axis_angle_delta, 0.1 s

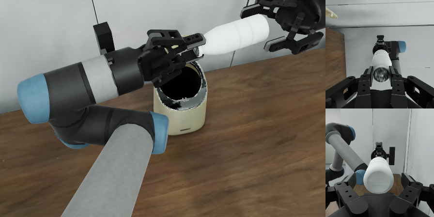R 577 -203 331, -13 99 0, 99 13 0, 82. L 562 -76 331, 14 -99 1, -1 1 100, 29. Camera 191 76 780, 50 -13 -86, -25 -97 0

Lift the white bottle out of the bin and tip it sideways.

right position: 0.0 0.0 0.0; rotation: 0.15 0.32 0.94 0.1
left position: 0.0 0.0 0.0; rotation: 0.93 0.35 0.11 0.2; gripper: 0.0
